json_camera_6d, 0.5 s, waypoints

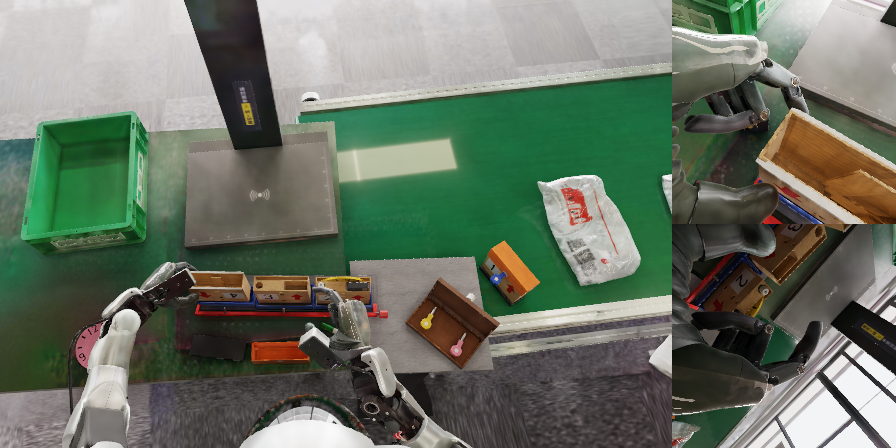R -46 189 1024, -81 -12 58, 12 -99 -3, 63, tips 23 104 124, 22 177 123, 2 108 56, -15 114 66, -36 110 60. L -360 156 1236, 71 31 64, 0 90 -43, 39, tips 21 -109 125, 23 -159 127, 2 -109 60, -15 -115 69, -37 -114 64. Camera 1300, -1 -43 -90
{"right": {"position": [-0.046, 0.189, 1.024], "rotation": [-0.577, -0.046, -0.815, 0.123, -0.992, -0.030], "gripper": 0.063, "thumb": [0.023, 0.104, 0.124], "index": [0.022, 0.177, 0.123], "middle": [0.002, 0.108, 0.056], "ring": [-0.015, 0.114, 0.066], "little": [-0.036, 0.110, 0.060]}, "left": {"position": [-0.360, 0.156, 1.236], "rotation": [0.708, -0.299, -0.639, -0.005, 0.904, -0.428], "gripper": 0.039, "thumb": [0.021, -0.109, 0.125], "index": [0.023, -0.159, 0.127], "middle": [0.002, -0.109, 0.060], "ring": [-0.015, -0.115, 0.069], "little": [-0.037, -0.114, 0.064]}}

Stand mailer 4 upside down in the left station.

{"right": {"position": [-0.046, 0.189, 1.024], "rotation": [-0.578, -0.047, -0.815, 0.121, -0.992, -0.029], "gripper": 0.066, "thumb": [0.023, 0.104, 0.123], "index": [0.022, 0.176, 0.123], "middle": [0.002, 0.108, 0.056], "ring": [-0.015, 0.114, 0.066], "little": [-0.036, 0.110, 0.060]}, "left": {"position": [-0.356, 0.153, 1.237], "rotation": [0.722, -0.337, -0.604, 0.001, 0.873, -0.487], "gripper": 0.000, "thumb": [0.021, -0.109, 0.126], "index": [0.023, -0.159, 0.127], "middle": [0.002, -0.109, 0.060], "ring": [-0.015, -0.115, 0.069], "little": [-0.037, -0.114, 0.064]}}
